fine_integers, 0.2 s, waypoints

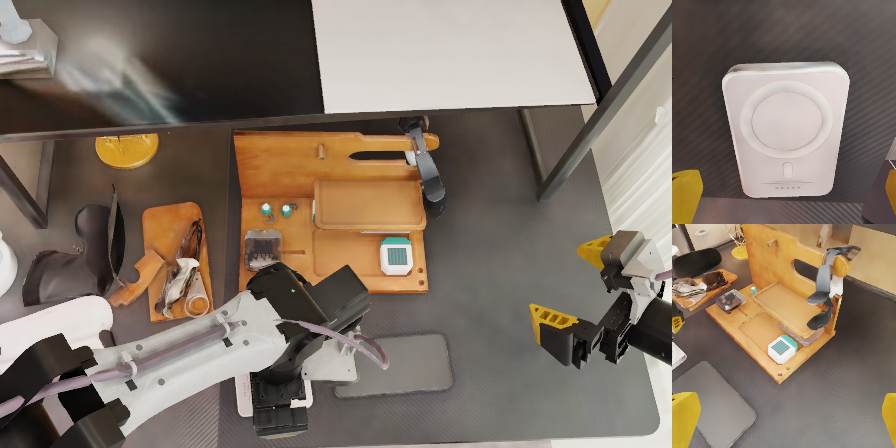R 242 -309 236, 64 64 -42, 71 -71 -1, 94. L 184 14 51, -4 6 -100, -99 -10 3, 93. Camera -2 0 889, 44 -8 -90, -4 -100 7
24173,-30916,23591,-21651,-8865,-13855,9357,18409,1449,5074,-23163,20896,1143,9332

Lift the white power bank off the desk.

24169,-30919,23583,-21659,-8874,-13850,9369,18477,2513,6669,-23225,21019,366,9400
